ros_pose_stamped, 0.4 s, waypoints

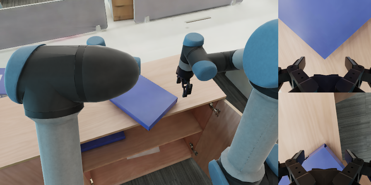R 479 -191 515, 0 1 -100, -99 17 0, 85. L 647 162 476, 0 0 -100, -95 30 0, 85. Camera -65 233 1263, 61 -22 -76, -35 -94 0
right_pose: {position: {x: 0.4794, y: -0.1911, z: 0.5153}, orientation: {x: -0.646, y: 0.764, z: 0.002, w: 0.002}}
right_gripper: {position: 0.0850}
left_pose: {position: {x: 0.6471, y: 0.1618, z: 0.4761}, orientation: {x: -0.592, y: 0.806, z: 0.000, w: 0.001}}
left_gripper: {position: 0.0850}

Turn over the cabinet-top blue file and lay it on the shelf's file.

right_pose: {position: {x: 0.4806, y: -0.1741, z: 0.4746}, orientation: {x: -0.591, y: 0.807, z: 0.002, w: 0.001}}
left_pose: {position: {x: 0.6474, y: 0.1616, z: 0.4757}, orientation: {x: -0.591, y: 0.807, z: 0.000, w: 0.001}}
